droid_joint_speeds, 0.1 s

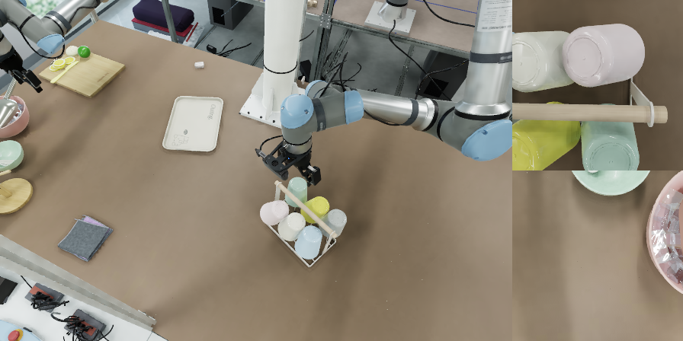R joints 87 -88 93 -95 132 5, 495 -807 213, -6 -5 -100, -6 -100 6, 88. L joints -43 -123 -110 -67 -119 -30, 444 246 200, -9 11 -99, -40 -91 -7, 88. Camera 977 342 1028, -50 -23 -83, -41 91 0

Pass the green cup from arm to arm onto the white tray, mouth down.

[0.00, 0.00, 0.00, 0.00, 0.00, 0.00, 0.00, 0.03, 0.03, 0.07, -0.10, 0.01, -0.03, 0.00]
